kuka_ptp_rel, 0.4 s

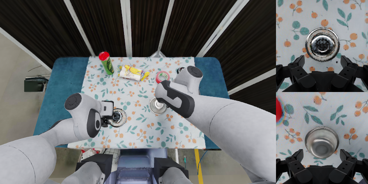R joints 9 8 -2 -140 17 142 9, 462 -178 100, -9 17 -98, -89 -47 1, 85. L joints -16 -10 3 -166 -29 157 55, 343 161 99, 2 -21 -98, -100 -7 0, 85. Camera 231 -9 846, 35 1 -94, 6 -100 2

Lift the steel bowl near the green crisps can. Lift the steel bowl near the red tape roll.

R: PTP_REL {A1 -1.04, A2 6.02, A3 0.65, A4 0.81, A5 2.43, A6 4.89, A7 -3.29}
L: PTP_REL {A1 -3.25, A2 9.29, A3 0.88, A4 2.06, A5 -14.40, A6 5.90, A7 12.70}
